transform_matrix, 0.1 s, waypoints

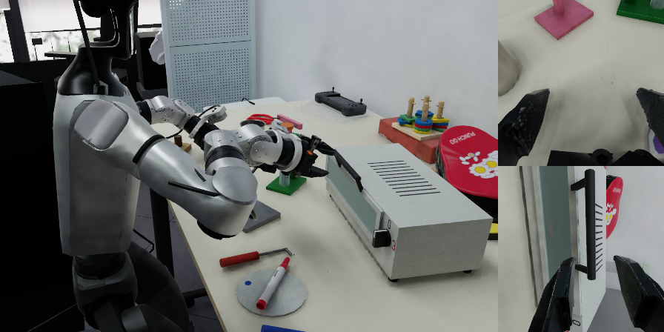R 375 -104 162, 90 18 -40, 42 -8 91, 35. L 305 293 32, 69 -43 -58, -53 -84 -1, 83. Camera -17 -776 510, 30 85 -42, 94 -33 0
right matrix: -0.134 0.418 0.899 0.375 0.980 -0.080 0.183 -0.104 0.148 0.905 -0.399 0.162; gripper: 0.035
left matrix: 0.492 -0.535 0.687 0.305 -0.316 -0.845 -0.431 0.293 0.811 -0.005 -0.585 0.032; gripper: 0.083

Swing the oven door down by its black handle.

right matrix: -0.116 0.407 0.906 0.377 0.983 -0.082 0.162 -0.108 0.140 0.910 -0.391 0.162; gripper: 0.034
